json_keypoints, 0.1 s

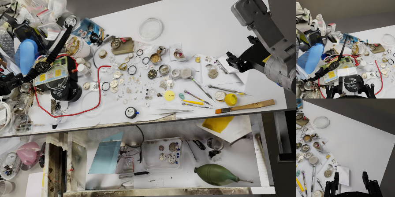R 367 -310 109, 74 25 -62, 32 -95 -1, 52. L 488 260 197, 65 -40 -64, -46 -88 7, 29. Camera 73 -236 702, 39 25 -89, -22 -91 -36
{"right": {"points": [278.4, -340.4, 183.0, 355.9, -275.9, 108.8, 378.8, -343.8, 108.3]}, "left": {"points": [409.4, 307.5, 274.2, 476.5, 238.2, 198.7, 499.3, 281.6, 195.1]}}

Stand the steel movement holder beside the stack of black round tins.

{"right": {"points": [258.1, -364.9, 174.4, 332.9, -298.6, 99.0, 357.9, -364.9, 98.9]}, "left": {"points": [409.5, 307.4, 274.1, 476.3, 237.7, 198.6, 499.6, 282.0, 195.0]}}
